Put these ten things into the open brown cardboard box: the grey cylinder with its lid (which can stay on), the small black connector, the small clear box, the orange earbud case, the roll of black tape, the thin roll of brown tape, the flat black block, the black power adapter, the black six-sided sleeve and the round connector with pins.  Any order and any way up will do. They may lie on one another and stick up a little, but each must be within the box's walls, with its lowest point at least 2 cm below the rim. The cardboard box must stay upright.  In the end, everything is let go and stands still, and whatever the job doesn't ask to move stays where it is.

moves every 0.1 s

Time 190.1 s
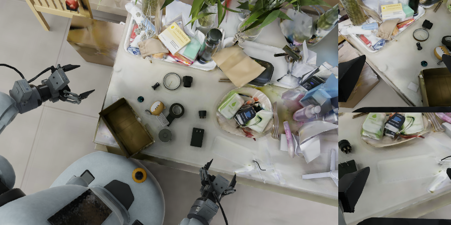C582 R550771239546560565582499443099e459718118 L431736315568559544553503415098e331693209

L518507503499499499460
L537515507498498498460
L559523508496498497460
L569528510495497497460e525548552
L570528507494497498473e531545552
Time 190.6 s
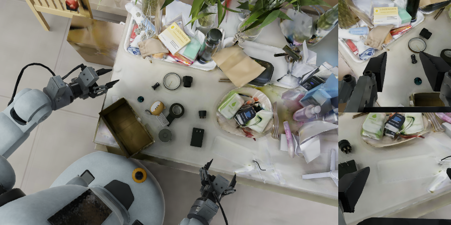C582 R550771239546560565582499443099e459718118 L452745319567559545557498418046e338708222

L563529504493497500485
L555526500492497502500
L545525499493498505500
L539524497492499508500
L538524494491498509500e530495581
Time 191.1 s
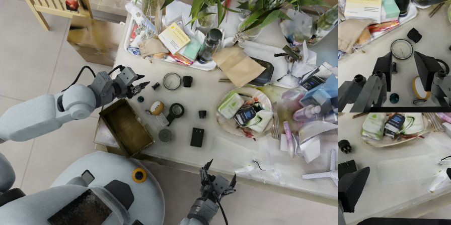C582 R550771239546560565582499443099e459718118 L480759318560570539563488424032e351714262

L535522495491497511500
L536523490489497511500
L533523488489497513500e557498551
L531524486489497514500e562499543
L531525481488496516500
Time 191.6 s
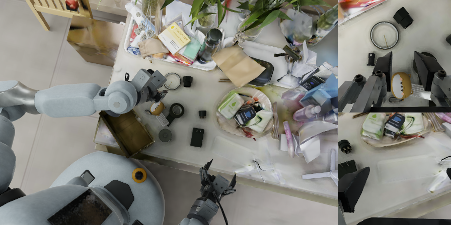C582 R550771239546560565582499443099e459718118 L497771310539589525571488431032e379714288

L531528477486494519500
L531532468484493521500e584504508
L527535467485492522500
L521532469488493519500
L516529473490494516500e557472517
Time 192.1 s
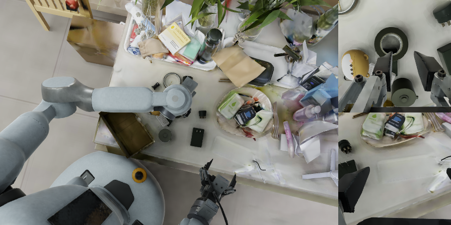C582 R550771239546560565582499443099e459718118 L511785291505600501581497441032e416714292

L506516493496496510500e531479514
L501506503500499504500
L498502503
hold
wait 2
L500512500
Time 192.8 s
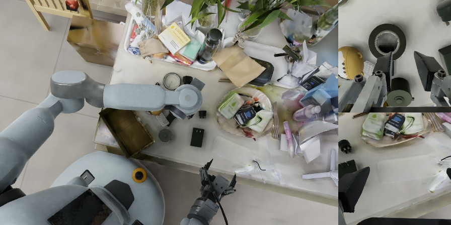C582 R550771239546560565582499443099e459718118 L512789291499600500582501443032e423709295

L500524500
L499529499
L499528499e504492506
L500520499e505487511
L498513504
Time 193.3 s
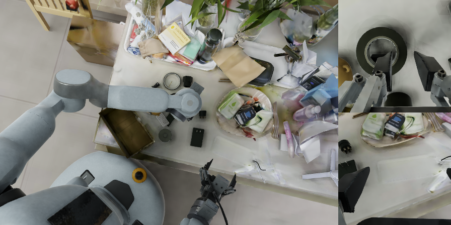C582 R550771239546560565582499443099e459718118 L512800290499600499582501442032e425708296

L499507504
L499503501e500497503
Le500497504
hold
hold
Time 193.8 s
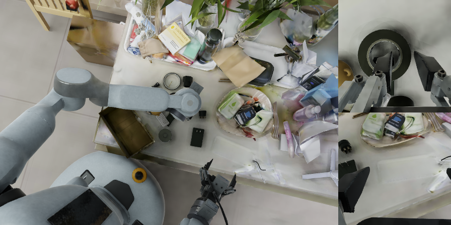C582 R550771239546560565582499443099e459718118 L512801290498600500582501443032e426707296

L501500500500499499468
L501500500500499499468
L500500500500500500479
L500500500500500500487
L500500500500500500487
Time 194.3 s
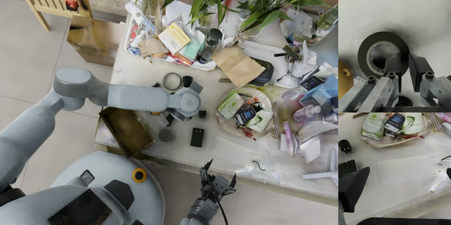C582 R550771239546560565582499443099e459718118 L512801290499600500582501443014e425707297

L500500500500500500487
L500495500
L500491500
L499478500
L497467500501500499490e494478522
L485456500503503496490e478471531
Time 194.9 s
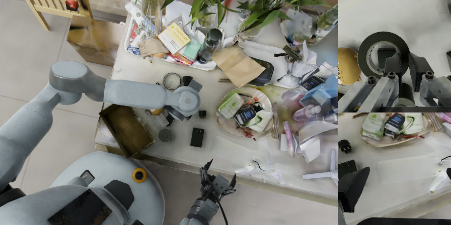C582 R550771239546560565582499443099e459718118 L510792291499600500582501443014e421702302

L471452500505506495490
L458454495504507495490
L457456490504507494490
L452467491505507494490e446470519
L450479490505508494490e445468515
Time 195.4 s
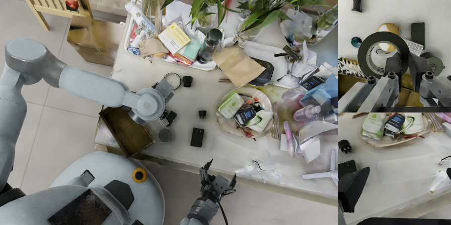C582 R550771239546560565582499443099e459718118 L487773291508599509577500436014e396690313

L444491492506509494490
L442496491506509494490
L440499487506508495490
L443498487506508495490
L459509488503506496490
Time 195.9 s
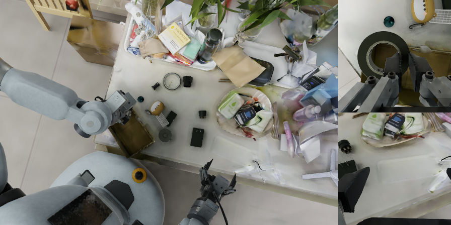C582 R550771239546560565582499443099e459718118 L459772290520596520567501426013e366678311

L474521491501503498490
L488537495
L494549499
L498549500
L497544501e505523492
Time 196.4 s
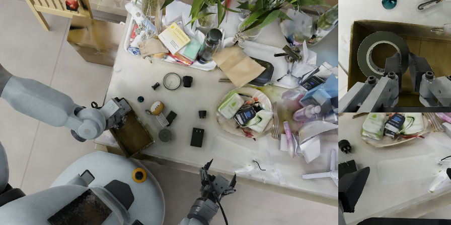C582 R550771239546560565582499443099e459718118 L455789288522595520566500425013e363682308

L497534501e502519491
L499525501
L501516502
L501512501
L501507500
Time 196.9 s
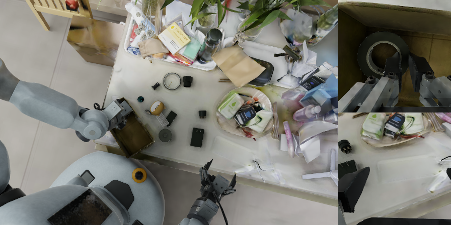C582 R550771239546560565582499443099e459718118 L454801289521596520566501425013e365688306

L501503499
hold
hold
hold
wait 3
L500499500500500500514
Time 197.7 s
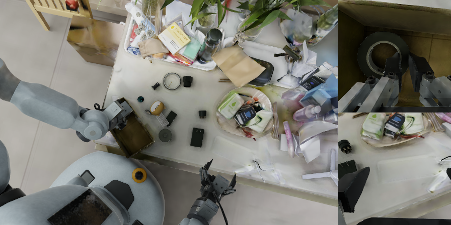C582 R550771239546560565582499443099e459718118 L454801288521596520566501425014e365688306

L500499500500500500507
L500493500500500500505
L500486500
L500469501
L501455502
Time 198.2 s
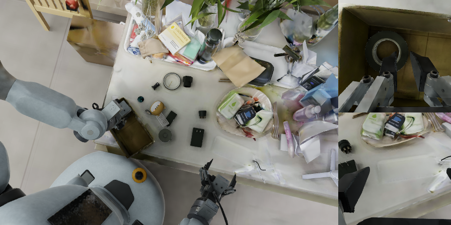C582 R550771239546560565582499443099e459718118 L453794288521596520566501425021e364686306

L510443499497493497500
L517438496494485496500
L529450496491475494500e504508499
L535465494488468493500e513520497
L535485492486465494500
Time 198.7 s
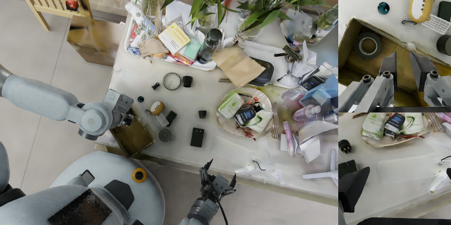C582 R550771239546560565582499443099e459718118 L465771285521597512590485459021e365686307

L533495496487464495500
L532501496487464497500
L532501495487464498500
L535517497486464498500
L536533498486464499500
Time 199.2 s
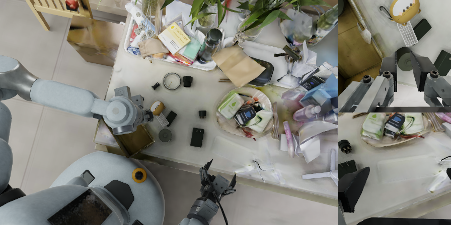C582 R550771239546560565582499443099e459718118 L483775281522597502593478528021e378701303

L530545502488469501500e526533480
L527547503490474501500
L513530505495485501500
L502511503498495501500
L499499503
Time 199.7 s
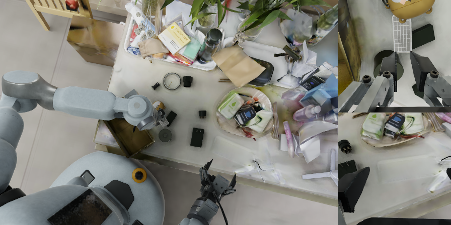C582 R550771239546560565582499443099e459718118 L492789281522598497581483556021e386711295

L500499502
hold
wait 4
L501511502500500500527
L503522503500500500527
L502526501500500501520
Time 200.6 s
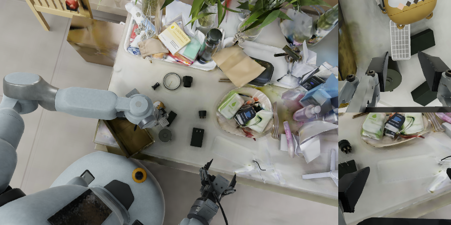C582 R550771239546560565582499443099e459718118 L493794283522598498581483556044e387713294

L502524500500500501505
L502519500e502512486
L500515500e500512486
L500507498
L500502500
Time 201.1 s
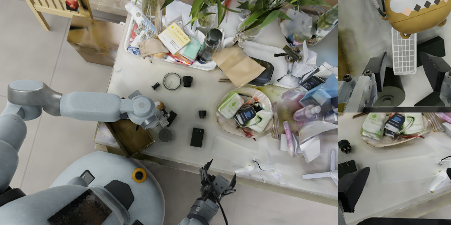C582 R550771239546560565582499443099e459718118 L493801283521598498581484556047e388716290

L502500499
L502500499
L501500498
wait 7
L500500500500500500460
L500500500500500500460
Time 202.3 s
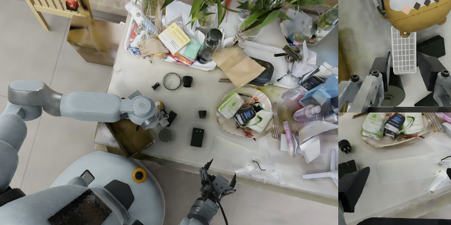C582 R550771239546560565582499443099e459718118 L493801283521598498581484556036e388717290

L500500500500500500464
L500500500500500500471
L500500500500500500471
L500500500500500500471
L500494500
L499488499
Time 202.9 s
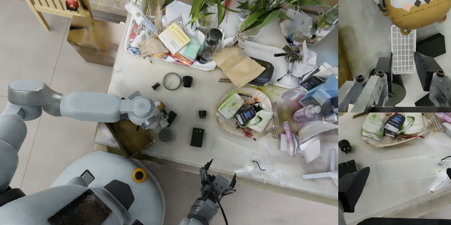C582 R550771239546560565582499443099e459718118 L493799282521598497581484556030e387716290

L496471498
L494459499
L483446501504507500490e485483515
L470441502507514502490e479475521
L453450507511524505490
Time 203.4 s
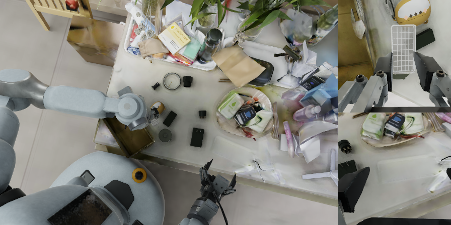C582 R550771239546560565582499443099e459718118 L482777283518598501589484543030e380707297

L442461510514532508490
L435481512514534511490
L438493513513534512490e467455516
L448516511509527511490e475466510
L459531510507521509490
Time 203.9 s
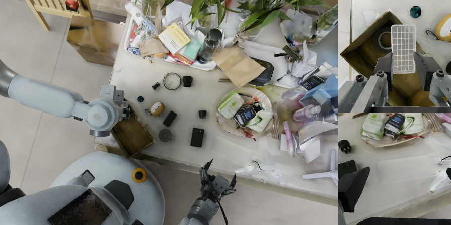C582 R550771239546560565582499443099e459718118 L454774290505598518599497487030e366689306

L476546504503511505490
L489552500500502502490
L495544501
L495534501
L497523502
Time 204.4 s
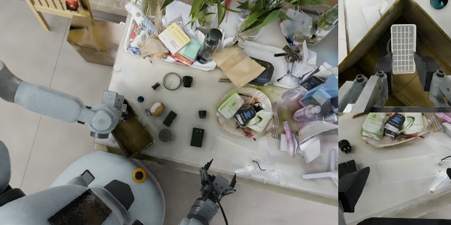C582 R550771239546560565582499443099e459718118 L450794291504598519598500481030e365693303

L498518500
L498509501
L498504501
hold
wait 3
L499500500500500501514
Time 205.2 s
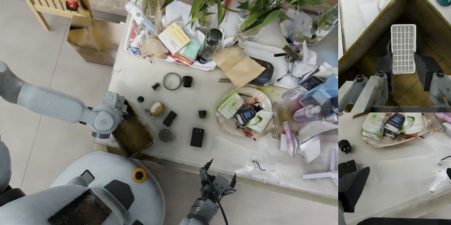C582 R550771239546560565582499443099e459718118 L450797291503598519598500481030e366694303

L499499500500500501507
L500492500500500500506
L500485500
L500466501
L502450501
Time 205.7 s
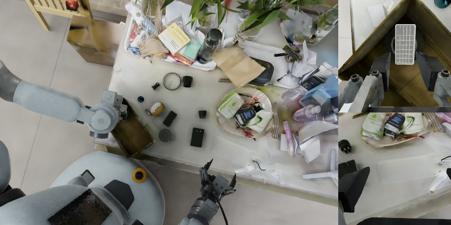C582 R550771239546560565582499443099e459718118 L448789291502598518598502482037e366691304

L518450512499501499500
L531458522497502500500
L546476541496501500500e533495518
L555492551495501500500e544499518
L555499558495500501500
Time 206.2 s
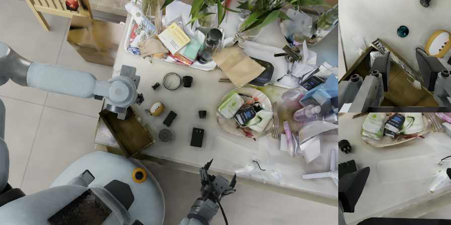C582 R550771239546560565582499443099e459718118 L468775305502600510597501477037e379688311

L554500556495500502500
L551511553495500502500
L545523548495499502500
L532533540496498502500e546500501
L524536532497499501500e541499500
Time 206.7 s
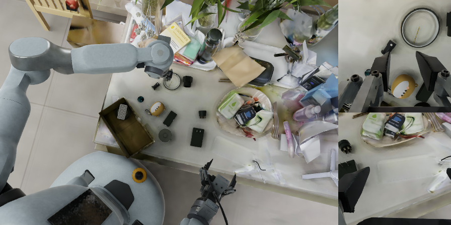C582 R550771239546560565582499443099e459718118 L492782324501600501597499475037e403691313

L508522520
L499507509
L499499503
hold
hold
